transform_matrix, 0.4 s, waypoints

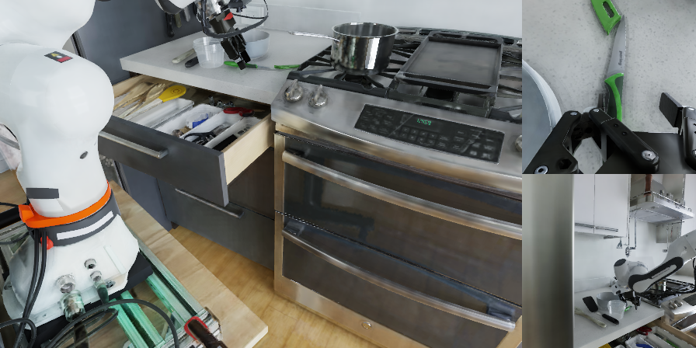R 641 307 21, 28 -37 -89, -79 -61 0, 68. Camera -61 -520 369, 55 59 -59, 73 -69 -2
matrix: 0.544 -0.790 0.281 0.641 -0.699 -0.612 -0.369 0.307 0.463 0.005 -0.886 0.021; gripper: 0.068

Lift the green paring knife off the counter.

matrix: 0.547 -0.788 0.281 0.641 -0.697 -0.615 -0.369 0.307 0.464 0.006 -0.886 0.018; gripper: 0.064
